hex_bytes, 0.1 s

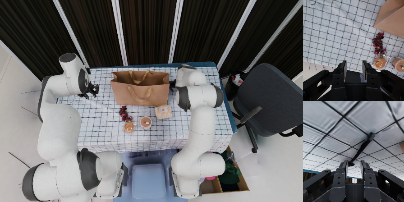R 160 1195 823, -53 68 51, -70 -1 -71, 26. L -355 877 512, 0 100 0, 96 0 28, 32. Camera 1227, 0 88 48, 100 0 0

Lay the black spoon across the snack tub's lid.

81180280B800800800B0B8008008008008008009FA
